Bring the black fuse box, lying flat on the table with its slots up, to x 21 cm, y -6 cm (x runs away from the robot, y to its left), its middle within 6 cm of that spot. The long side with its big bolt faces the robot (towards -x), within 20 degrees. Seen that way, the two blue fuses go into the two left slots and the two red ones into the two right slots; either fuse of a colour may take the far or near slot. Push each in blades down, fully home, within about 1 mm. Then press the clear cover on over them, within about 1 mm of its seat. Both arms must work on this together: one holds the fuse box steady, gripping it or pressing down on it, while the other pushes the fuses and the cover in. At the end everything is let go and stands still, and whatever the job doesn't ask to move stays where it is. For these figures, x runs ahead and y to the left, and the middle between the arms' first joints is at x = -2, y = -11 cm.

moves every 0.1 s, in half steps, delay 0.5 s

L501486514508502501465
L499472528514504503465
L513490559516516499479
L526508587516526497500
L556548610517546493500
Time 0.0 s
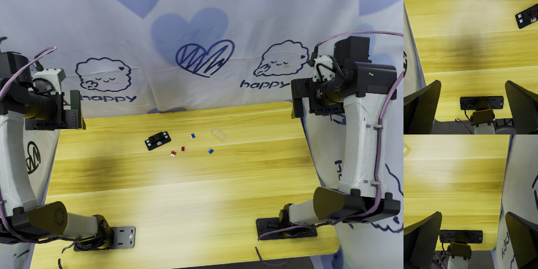C562 R577647346497589546600499509087 L402647334499589546600500503087

L583574624517560490500
L603596622521570486500
L615600623526574484500
L627600610532576483500
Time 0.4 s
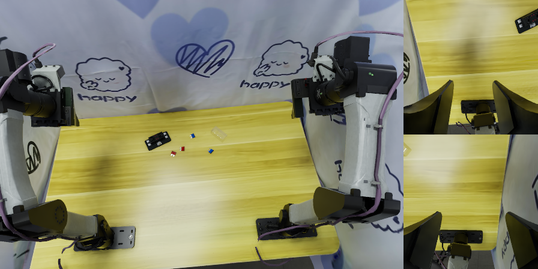C562 R577647346497589546600499509087 L402646337498587548600501502053

L633594603536576481500
L639592581540576482500
L644590569542578480500
L644590545540576478500
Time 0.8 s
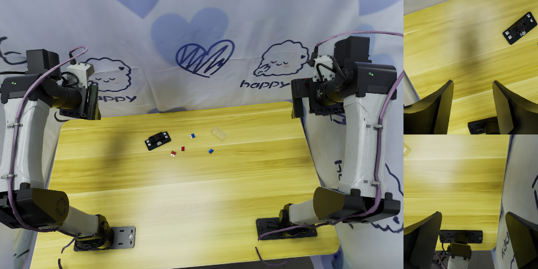C562 R577647346497589546600499509087 L412660352514586549597497476053

L644588529540576478500
L626580509534566477500
L609572498530558479500
L578546499524542482500
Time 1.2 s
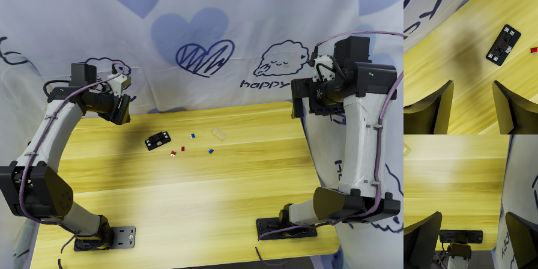C562 R577647346497589546600499509087 L431680363537580547583495444053

L554528501520530484500
L538506505515520487500
L528496503511516489500
L524496500505514490500
